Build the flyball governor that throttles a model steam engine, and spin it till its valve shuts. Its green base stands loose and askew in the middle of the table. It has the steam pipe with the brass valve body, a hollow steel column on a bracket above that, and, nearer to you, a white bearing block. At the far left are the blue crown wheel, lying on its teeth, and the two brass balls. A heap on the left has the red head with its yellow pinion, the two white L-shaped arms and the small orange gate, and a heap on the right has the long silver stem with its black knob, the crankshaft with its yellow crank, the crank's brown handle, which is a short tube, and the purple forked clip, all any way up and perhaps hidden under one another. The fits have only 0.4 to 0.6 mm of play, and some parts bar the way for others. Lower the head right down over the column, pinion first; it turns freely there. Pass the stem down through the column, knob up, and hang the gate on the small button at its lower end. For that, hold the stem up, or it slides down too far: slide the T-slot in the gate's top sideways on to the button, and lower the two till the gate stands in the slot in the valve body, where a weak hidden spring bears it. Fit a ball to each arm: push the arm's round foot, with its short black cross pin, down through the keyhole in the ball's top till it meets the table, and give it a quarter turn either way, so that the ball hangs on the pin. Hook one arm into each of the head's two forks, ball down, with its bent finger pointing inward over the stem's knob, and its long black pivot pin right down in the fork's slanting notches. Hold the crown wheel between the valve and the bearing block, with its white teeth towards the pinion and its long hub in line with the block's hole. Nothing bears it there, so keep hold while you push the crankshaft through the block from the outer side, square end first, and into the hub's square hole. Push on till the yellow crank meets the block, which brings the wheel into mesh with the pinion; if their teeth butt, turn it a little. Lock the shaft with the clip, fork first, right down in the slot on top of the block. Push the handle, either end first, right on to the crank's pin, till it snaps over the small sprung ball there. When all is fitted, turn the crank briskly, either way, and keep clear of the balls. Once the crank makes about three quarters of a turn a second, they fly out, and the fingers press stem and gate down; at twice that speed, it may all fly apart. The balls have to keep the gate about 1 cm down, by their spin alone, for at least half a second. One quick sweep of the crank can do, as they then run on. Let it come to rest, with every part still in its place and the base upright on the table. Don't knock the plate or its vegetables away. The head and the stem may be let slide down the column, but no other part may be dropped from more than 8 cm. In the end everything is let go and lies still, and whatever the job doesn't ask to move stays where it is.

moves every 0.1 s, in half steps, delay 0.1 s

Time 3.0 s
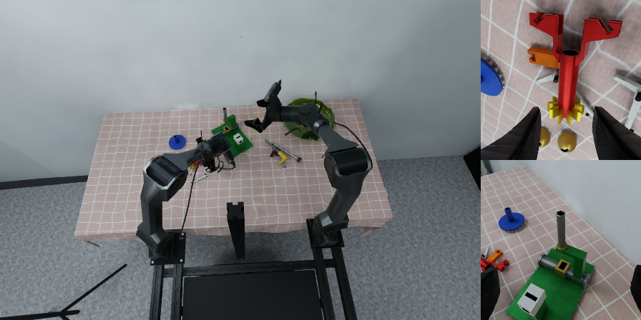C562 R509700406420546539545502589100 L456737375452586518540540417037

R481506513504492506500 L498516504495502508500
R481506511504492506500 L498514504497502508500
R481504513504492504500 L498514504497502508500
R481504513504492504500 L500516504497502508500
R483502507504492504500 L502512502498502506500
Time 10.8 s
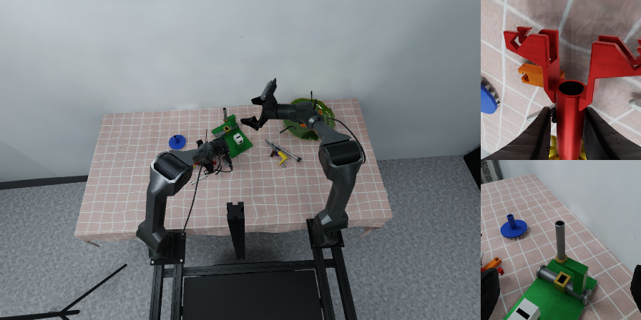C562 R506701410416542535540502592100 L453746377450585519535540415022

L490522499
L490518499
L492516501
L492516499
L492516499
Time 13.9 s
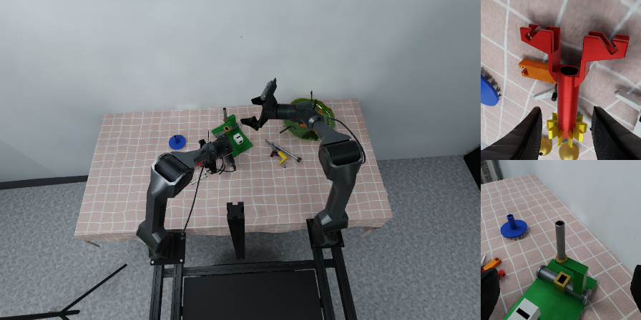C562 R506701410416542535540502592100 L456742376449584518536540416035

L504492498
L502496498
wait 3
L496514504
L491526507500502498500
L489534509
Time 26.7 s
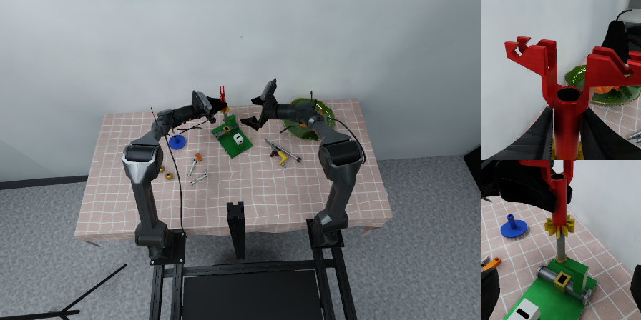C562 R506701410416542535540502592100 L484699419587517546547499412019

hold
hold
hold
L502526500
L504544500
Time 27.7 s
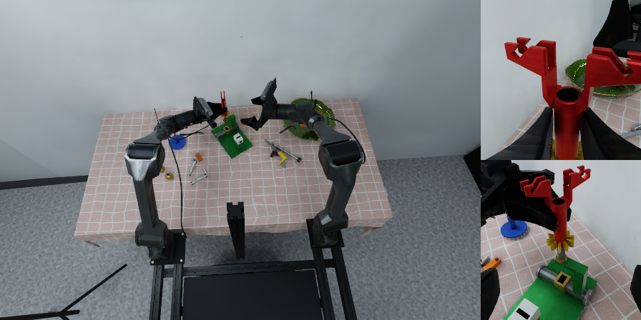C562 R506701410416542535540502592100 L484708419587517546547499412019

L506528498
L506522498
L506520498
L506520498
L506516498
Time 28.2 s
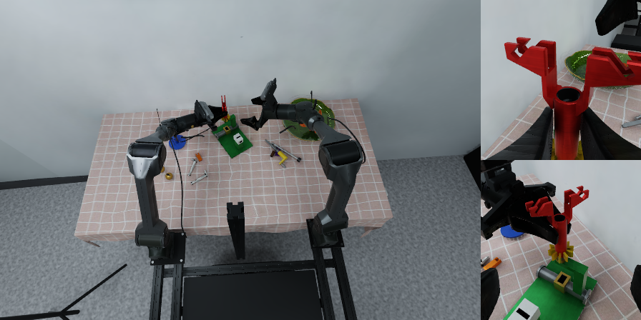C562 R506701410416542535540502592100 L484713419587518546546500411019

L506510498
L504504498
L504500498
L506500498
L506500496
L506500496
L504500498
hold
L502500500500500500521
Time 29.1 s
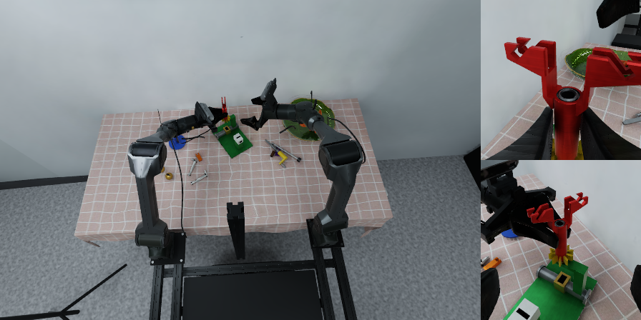C562 R506701410416542535540502592100 L484715419587518546547499411019

L502500500500500500521
L502500500500500500512
hold
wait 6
L477496490500500500495
L454492478500500500495
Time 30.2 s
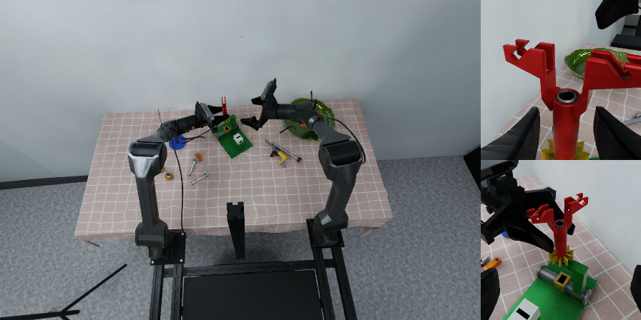C562 R506701410416542535540502592100 L484715419587518545546499411037

L435490489500490504495
L421486508502478506495
L427488537499466510500
L433496559497456514500
L436500571495450514500
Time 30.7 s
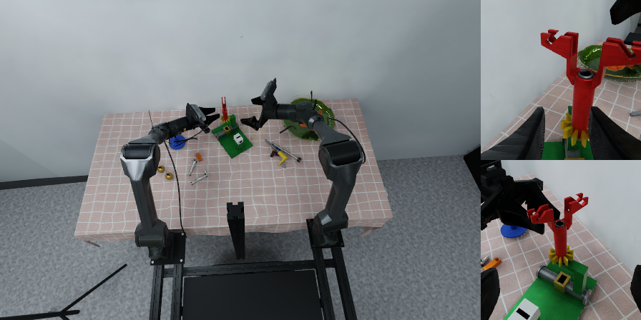C562 R506701410416542535540502592100 L473714421580521556558500418031

L436502571493450513500
L437504565489450511500
L439502560489450511500
L440498554487452509500
L438496549487452507500
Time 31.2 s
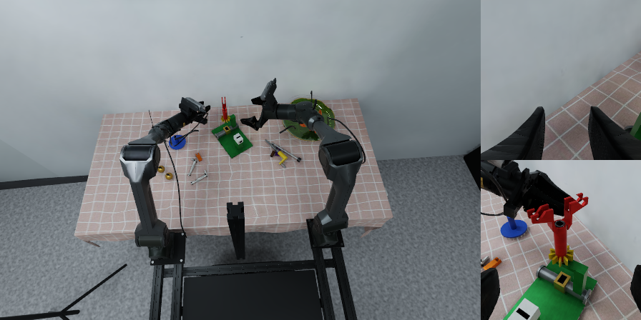C562 R506701410416542535540502592100 L460718433554533577582499443031

L435498539485452507500
L435500531483452507500
L438502521482454505500
L439504513480456504500
L442506504478456502500
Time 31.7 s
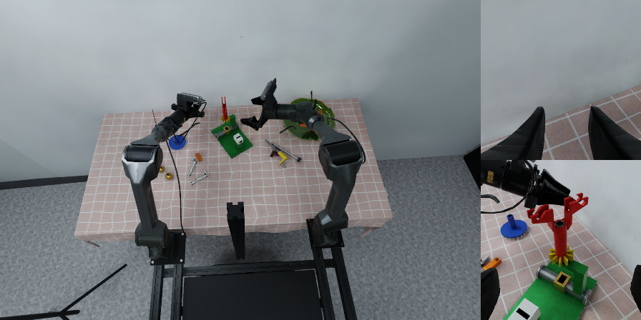C562 R506701410416542535540502592100 L449722438527546585596497471031

L446508496476458502500
L451510484474460500500
L456512479472460500500
L462514469470462498500
L469516462468462496500
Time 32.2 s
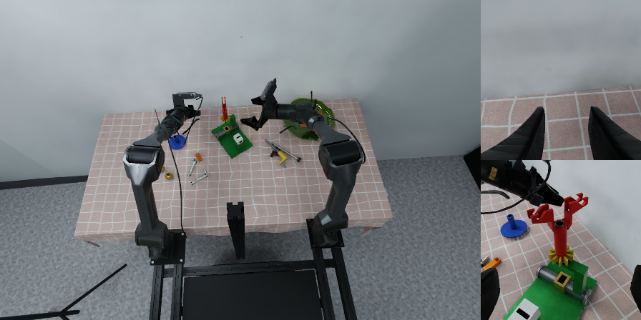C562 R506701410416542535540502592100 L440727435506561579600495496031

L477516454466464493500
L482516448465466491500
L490514441465468491500
L497514434463472491500
L506512428461474491500
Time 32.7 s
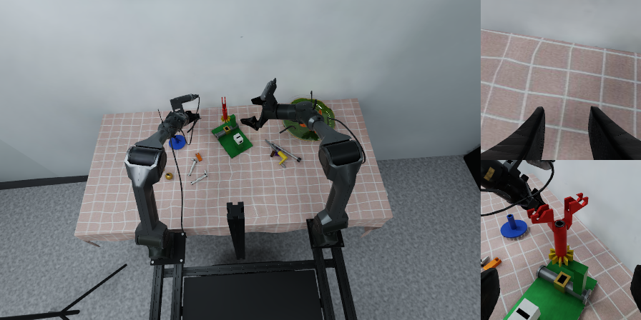C562 R506701410416542535540502592100 L437734423491581558597494523031

L512508425461476491500
L518504421461478489500
L522502419461482489500
L528498420461484489500
L532494418461486489500
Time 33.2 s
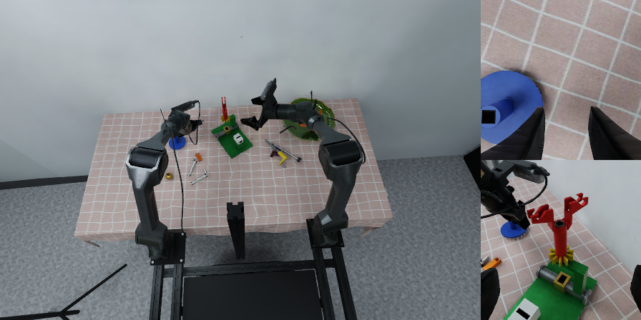C562 R506701410416542535540502592100 L441738407492595531592495540031

L534490418461488489500
L536486423463490487500
L524486446475494492500
L522488454481498492500
L519492457482498495500
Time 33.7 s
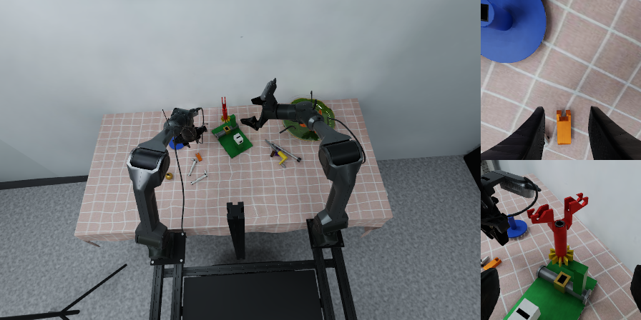C562 R506701410416542535540502592100 L448738394497600509589498547031

L519492457482498495500
L515494461482498497500
L508502473488498497500
L501508482492500499500
L499512488
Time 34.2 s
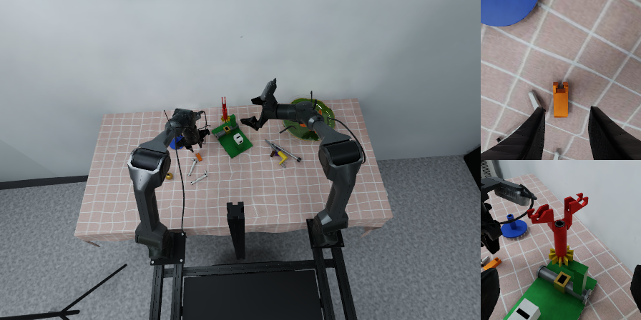C562 R506701410416542535540502592100 L451738389501600501588498548031

L497516488
L497520490
L499522492
L498520494496500500500
L498514496
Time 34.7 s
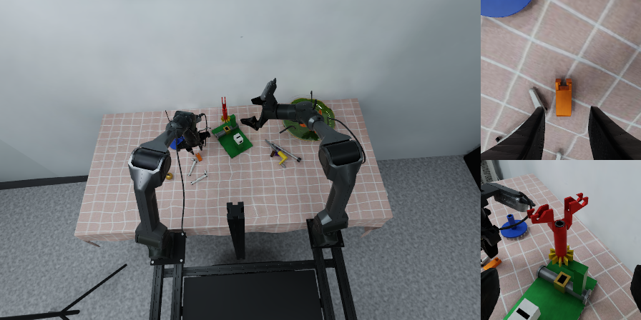C562 R506701410416542535540502592100 L452741387501600499588499548031

L498508496
L494506498
L494504498
L494504498
L494504498
L494504498
L496502498
hold
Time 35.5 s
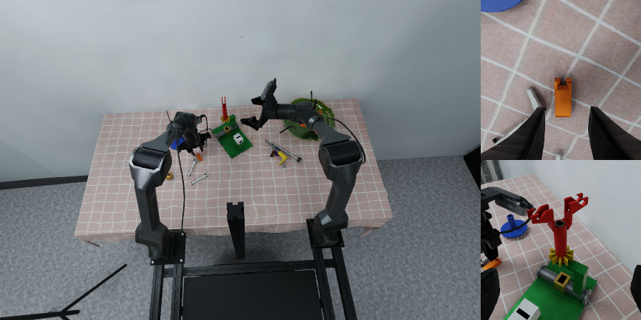C562 R506701410416542535540502592100 L452742387502600498588499548031

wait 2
L498516500502500502500
L498530500
L498536502
L498532502504498502500
L498520504
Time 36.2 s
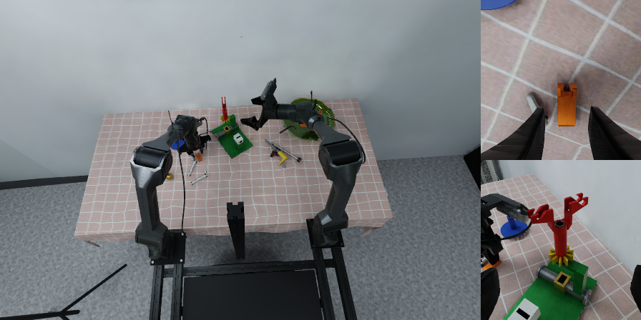C562 R506701410416542535540502592100 L451748386501600498588500548031

L500514504
L502514504
L502516502
L502518500
L504518500
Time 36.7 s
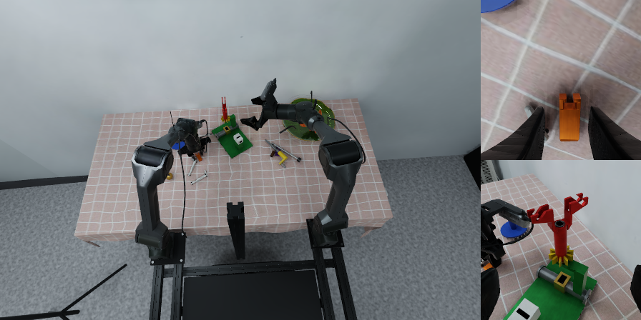C562 R506701410416542535540502592100 L451751386501600499588500548031

L504514502
L504506502
hold
hold
hold
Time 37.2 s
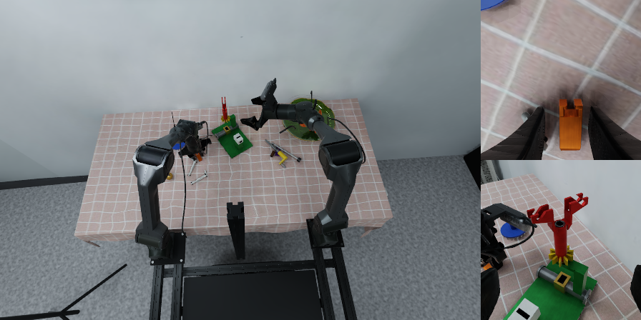C562 R506701410416542535540502592100 L451753386501600499588500548031

hold
hold
hold
hold
L500500500500500500469
L500500500500500500469
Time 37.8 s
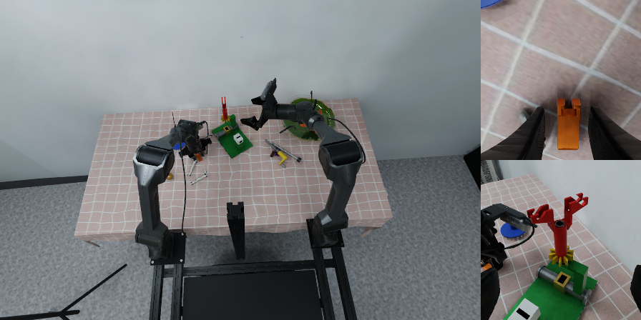C562 R506701410416542535540502592100 L451753386500600500588500548017

L500500500500500500483
L500500500500500500485
L500500500500500500485
L500500500500500500485
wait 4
L498486500
L498470502
L498452500
L498434502
L498424502
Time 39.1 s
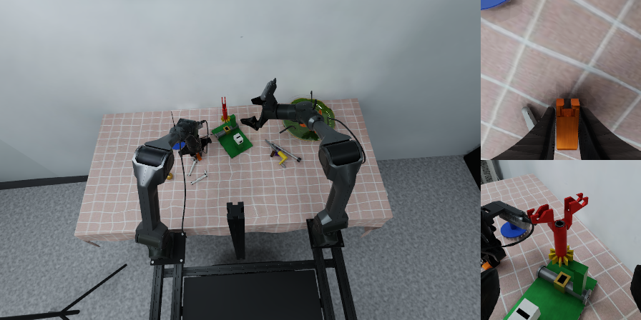C562 R506701410416542535540502592100 L451749386500600500588500548015

L496422502
L496444502
L496464500
L498480500
L498486500
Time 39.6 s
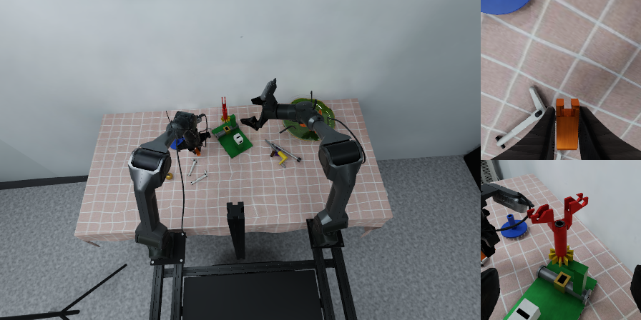C562 R506701410416542535540502592100 L452741387500600500588500548015

L498486502
L498484502
L498486502
L498492502
hold
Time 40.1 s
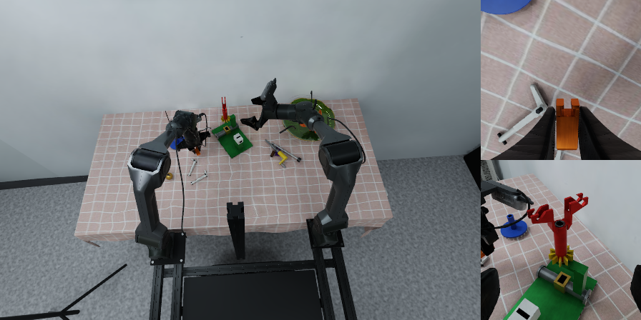C562 R506701410416542535540502592100 L452739387501600500588500548015

hold
hold
L525510494498500502490
L547518490496502504490
L545518489
L533518490496540504490
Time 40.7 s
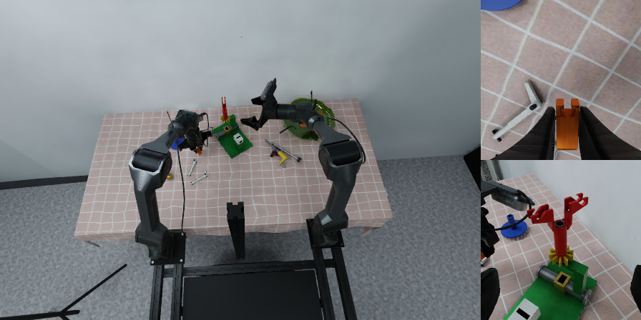C562 R506701410416542535540502592100 L456739386500600500588500548016

L515514493496578504490
L504512494496608504490
L502512496496620502490
L502512496496622502490
L504512496496622502490
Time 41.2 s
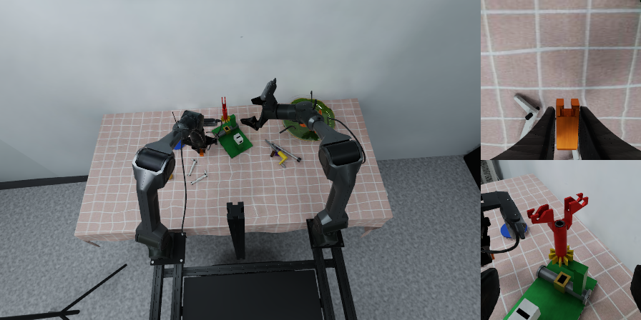C562 R506701410416542535540502592100 L457740386498600500599502484016

L504512494496620502490
L506512494496620500490
L506512494496620500490
L506512494496622500490
L506512494494622500490
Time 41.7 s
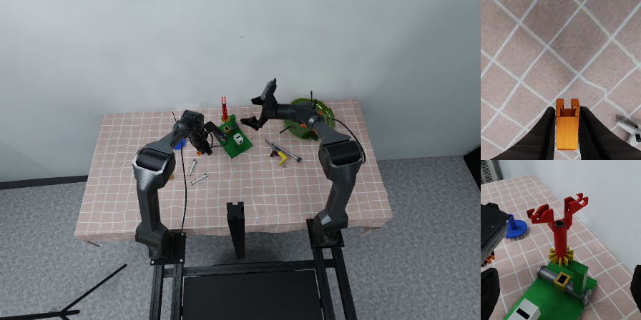C562 R506701410416542535540502592100 L457740386497600501554502416016

L506512494494620502490
L506512494494620502490
L506512494494620500490
L506530494496582500490
L506546494496544500490
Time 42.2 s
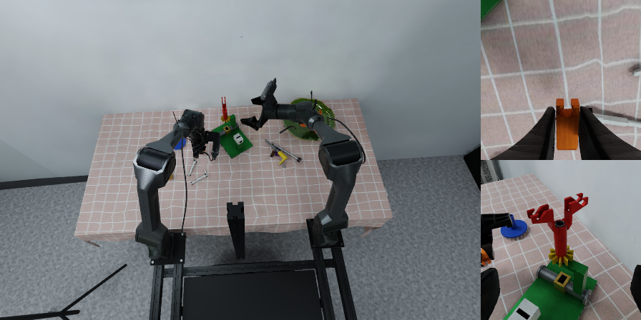C562 R506701410416542535540502592100 L457740387497600501477500403016

L507554492496514498490
L504546494496504498490
L506540494
L506538494
L507538492
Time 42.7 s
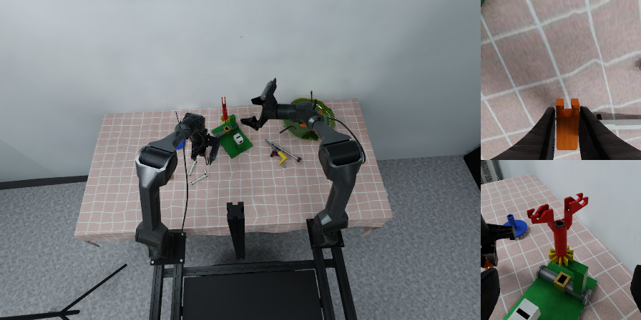C562 R506701410416542535540502592100 L457745387497600501472500404016

L507538490
L507532492
L505532492
L505532492
L507534492
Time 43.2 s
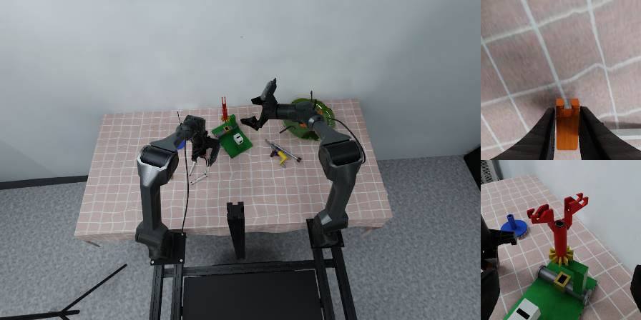C562 R506701410416542535540502592100 L457749386497600500472499404016

L507530492
L507524490
L505520490
L505518490
L507518492
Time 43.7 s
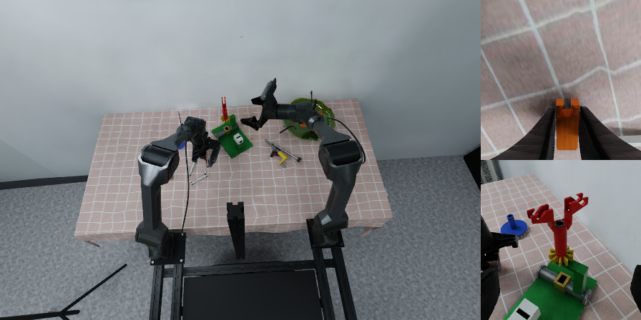C562 R506701410416542535540502592100 L457750386497600500472500404016

L505518490
L505514492
L502510496
L502504498
hold
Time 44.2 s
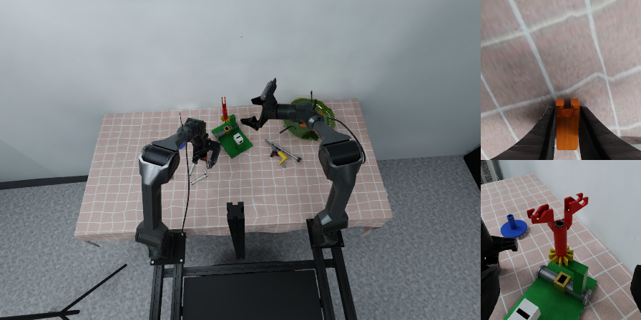C562 R506701410416542535540502592100 L457752386498600499472499404016

hold
hold
hold
L500500500500502500514
L500500500500502500513
L500500500500500500510
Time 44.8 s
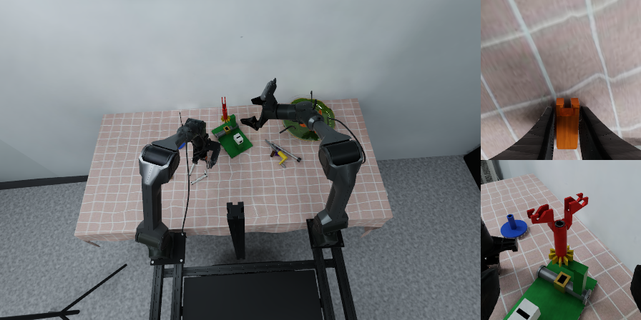C562 R506701410416542535540502592100 L458752386498600499471499404027

hold
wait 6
L500462500500500502507
L502426500500500502506
L508416495503500516500
L513418491508502531500
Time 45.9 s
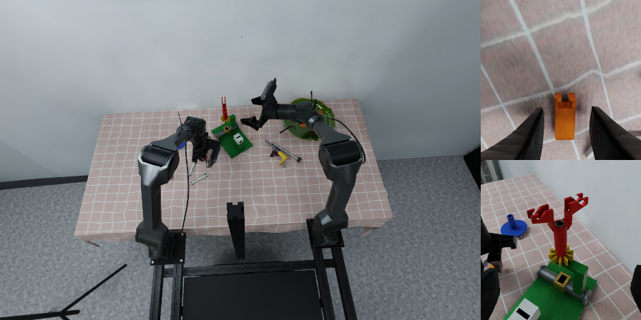C562 R506701410416542535540502592100 L458746385497600499472498404032

L515444491513502541500
L513462493517500543500
L504480500514498531500
L496492506510498521500
L491502507507498513500
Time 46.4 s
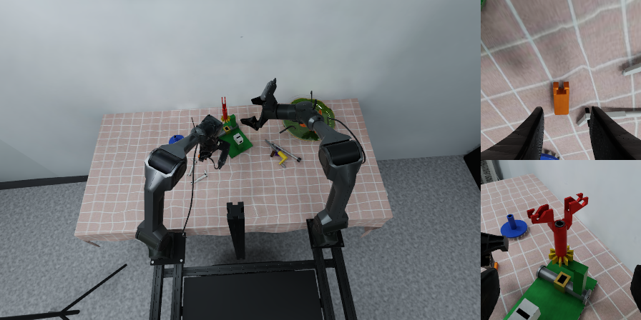C562 R506701410416542535540502592100 L462740384475597507470499405032

L489508507503498508500
L489512507504498506500
L494512506504500506500
L496508506
L498504504
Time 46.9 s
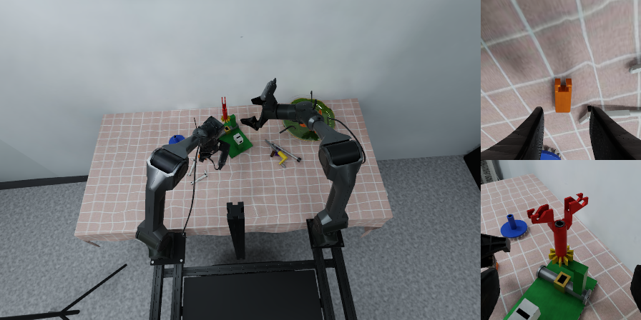C562 R506701410416542535540502592100 L460742384471596508472499404032

hold
hold
hold
L498498504
hold
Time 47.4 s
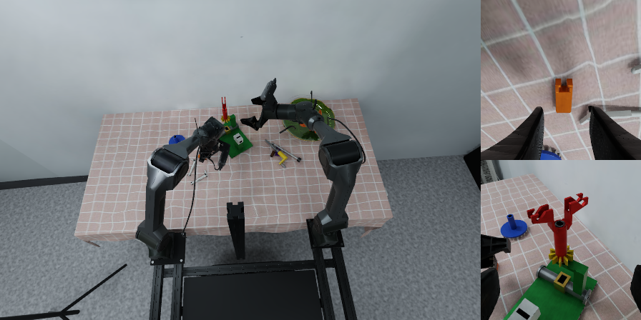C562 R506701410416542535540502592100 L460742385471595508472500404032

hold
hold
hold
L496516502500500498500
L492528503498500496500
